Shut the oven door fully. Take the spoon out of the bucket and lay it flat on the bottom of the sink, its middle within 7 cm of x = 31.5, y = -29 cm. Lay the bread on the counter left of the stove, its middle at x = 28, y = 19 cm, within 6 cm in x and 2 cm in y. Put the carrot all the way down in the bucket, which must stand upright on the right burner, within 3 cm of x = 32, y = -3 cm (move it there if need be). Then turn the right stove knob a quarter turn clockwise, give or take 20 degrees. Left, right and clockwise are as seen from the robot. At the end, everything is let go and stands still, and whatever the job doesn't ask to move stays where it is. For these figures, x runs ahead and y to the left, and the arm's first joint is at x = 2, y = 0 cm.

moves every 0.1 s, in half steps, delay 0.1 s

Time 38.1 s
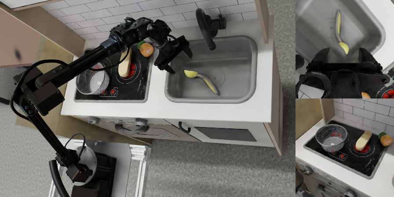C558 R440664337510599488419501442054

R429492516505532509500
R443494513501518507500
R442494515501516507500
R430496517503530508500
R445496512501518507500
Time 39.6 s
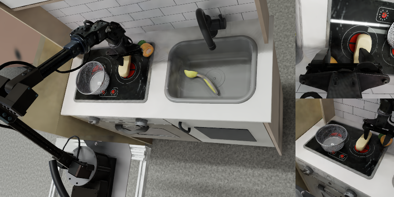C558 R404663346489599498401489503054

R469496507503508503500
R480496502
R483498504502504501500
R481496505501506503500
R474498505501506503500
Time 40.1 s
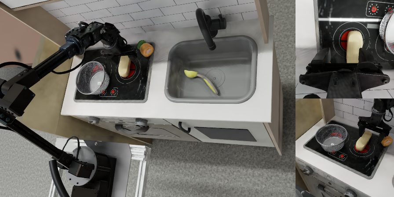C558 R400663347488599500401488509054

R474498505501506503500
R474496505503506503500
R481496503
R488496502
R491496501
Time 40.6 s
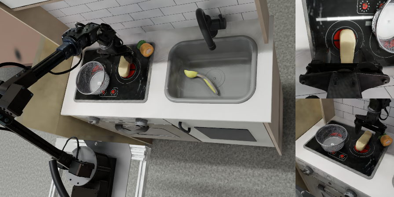C558 R397663348486599501402486513054

R493496501
R491498501
R491498501
R494498500
R496498498
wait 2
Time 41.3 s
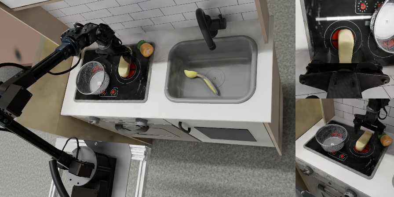C558 R396662348486599502402486513054

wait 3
R494518500
R489534500
R489544500
R490548498
R493542497
R496536498
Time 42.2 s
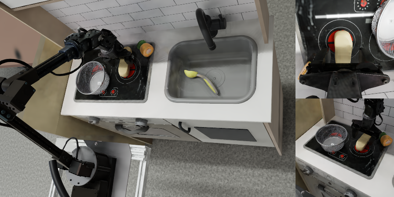C558 R394670348487599504402486514054

R498522499498498499460
R497512497498496499460
R499504497498496499461
R501504498498498499469
R501504498498498499469
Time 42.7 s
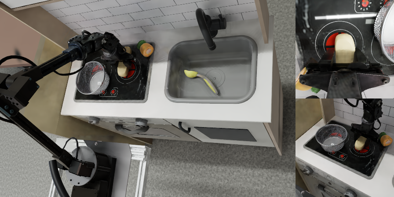C558 R394673348487599503402486514032

R500504500500498500469
R503484499
R507462499
R507450499
R510444502
R511462505
R509482504
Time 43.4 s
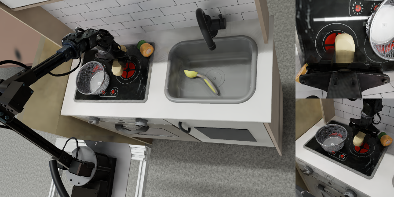C558 R392666348485599502402484512032

R506492502
R508492501
R508492501
R506494500
R506494502
R506494502
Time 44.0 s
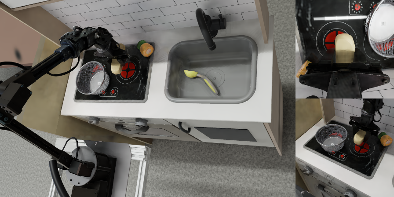C558 R393665348485599502402485512032

hold
hold
hold
hold
R493482497499500502490
R484462496500500506490
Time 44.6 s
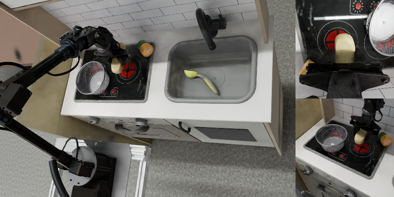C558 R393664347484599501402484513032

R463460489503500510490
R440468484504500512490
R431474478503500514490
R423486473501496513490
R421496472499498513490
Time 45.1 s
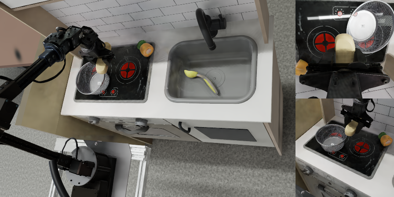C558 R384655345478597505403478514032

R418500473501498513490
R449502481501496509490
R453502483501498507490
R435504480503500510490
R420504474502498512490
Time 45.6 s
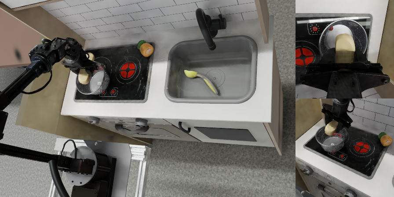C558 R368654338469595505406468514032

R447504481501498507490
R450506484501498507490
R435512480502502512490
R423512473501498513490
R450510479500496506490
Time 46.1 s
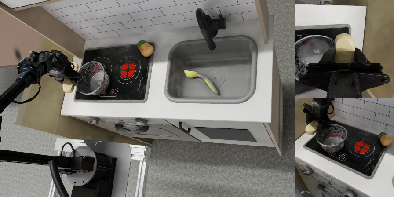C558 R353655334461592506409460514032

R457522484501498507490
R448536485503502510490
R444542479499498508490
R460532481498496506490
R476536486
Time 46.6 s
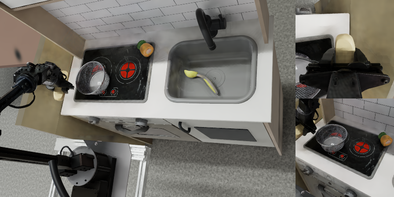C558 R342660332454589508413454515032

R485538489
R487538488
R489532489
R491526490
R493524491
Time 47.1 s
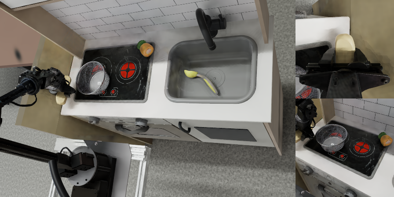C558 R340666331454588509413453515032

R492522492
R492522492
R492522492
R494518493
R497514492500496500515
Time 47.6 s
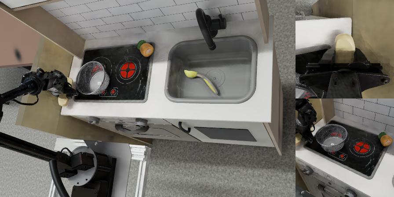C558 R339670331454588508413453515032

R496508494500496500515
R499508493500498500512
R499508491
R499508493
R498506495
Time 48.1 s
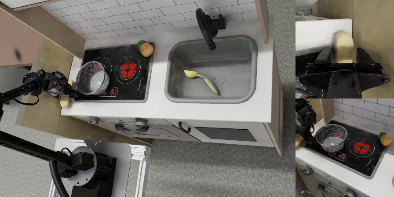C558 R339670331453588508413452514046

R499502497
hold
hold
hold
hold
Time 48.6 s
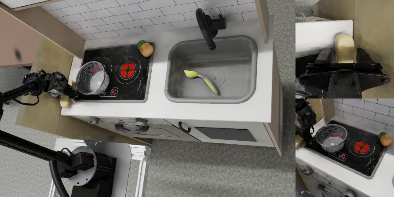C558 R338671331453588508413452513046

R507478499
R514454497
R535422499498502495500
R553398502499502491500
R565416516504504491490
R570446520503506493490
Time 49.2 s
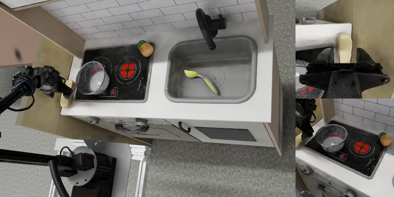C558 R346655329457590505410457511041

R571462516501506492494
R553472513500504494500
R555480514500502494500
R569488516501500492500
R579490517499504491500
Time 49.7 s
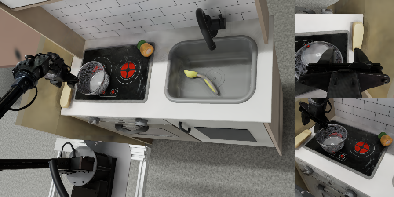C558 R361650332463593505408462513036

R559492514500504494500
R557504513499504493500
R560510512497502492500
R560512512497502492500
R550508510499502493500
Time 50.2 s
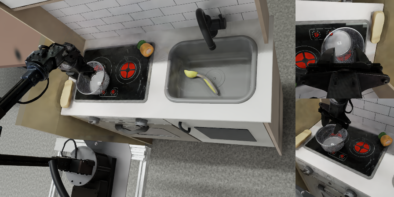C558 R373651335468595506406468514036

R540506508498502495500
R526500504
R516506502
R514512503500500496500
R514514503
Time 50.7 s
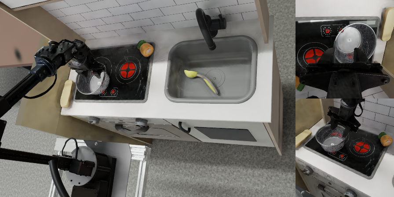C558 R379654336471596504406470514036

R512512503
R513512501
R512512503500502496500
R512514503
R511508500
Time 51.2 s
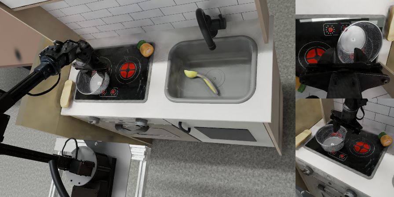C558 R380657338473596506405472514036

R507504499
R507500499
R507500499
R507500499
R507500499
R507500499
R504500500
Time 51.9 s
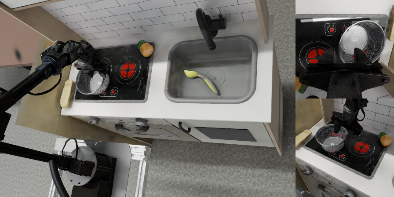C558 R381658337473596505405473514036

hold
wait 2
R496512498
R492526499
R487534499
R486534498
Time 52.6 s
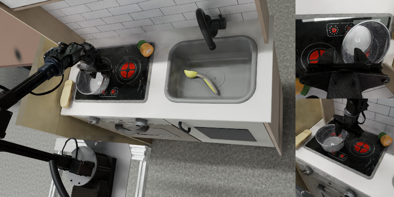C558 R382662337475597506405475516036

R487532499
R485528500
R487516501499498502464
R489504500499498502464
R490500503501498503480
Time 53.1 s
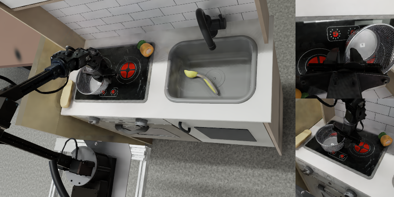C558 R381667337476597505404475516013

R493500501
R491500501
R493500501
R496488500
R496478500
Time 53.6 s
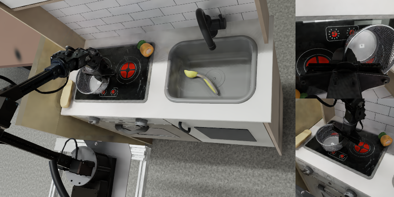C558 R380667337475597505405475515004

R497472501
R497468501
R499478502
R500488504
R499492502
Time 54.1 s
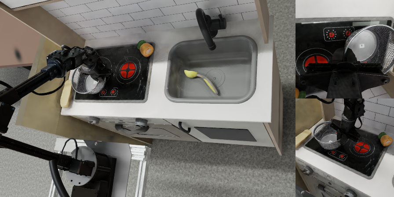C558 R379664336473596504405473515004

R499492502
R499492502
R499494502
R501496503
hold
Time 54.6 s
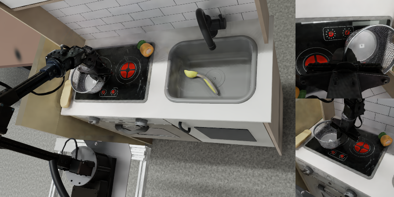C558 R379663337473596504405473516004

hold
hold
R520502504
R540502508
R558502511
R577504512
